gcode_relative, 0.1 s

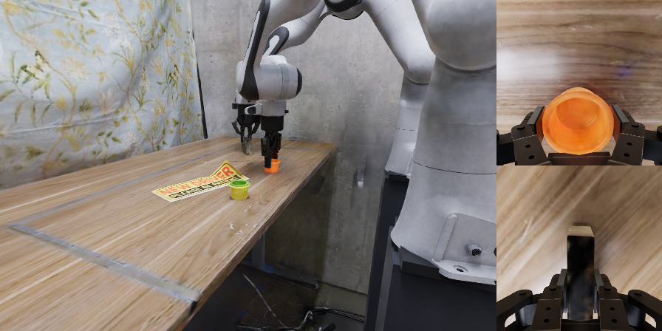R 637 -343 62, 0 0 -100, -75 -66 0, 19. L 424 -93 35, 0 0 -100, 0 -100 0, 54. Camera 119 753 254, 41 -88 -25, -91 -42 0

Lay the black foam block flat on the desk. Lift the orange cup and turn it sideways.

T1 G91 G1 X-0.4 Y0.2 Z4.4 A-0.1 B0.3 C0.1 S0.0
T2 G91 G1 X0.0 Y0.0 Z0.0 A0.0 B0.0 C0.0 S13.9
